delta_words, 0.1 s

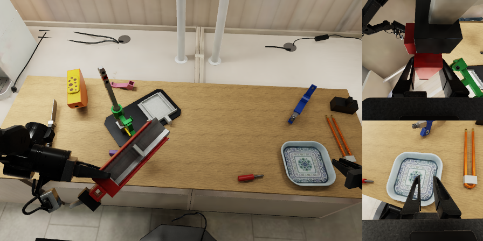R 451 647 263, -29 54 79, 96 20 22, 19. L -180 547 195, 92 39 -6, -33 83 45, 38. Camera 774, 0 85 53, 100 0 0

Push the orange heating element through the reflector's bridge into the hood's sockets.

R right 38 down 14 near 10 tipaway 1 cw 4 tipright 3 open 1 L right 0 tipaway 0 close 11
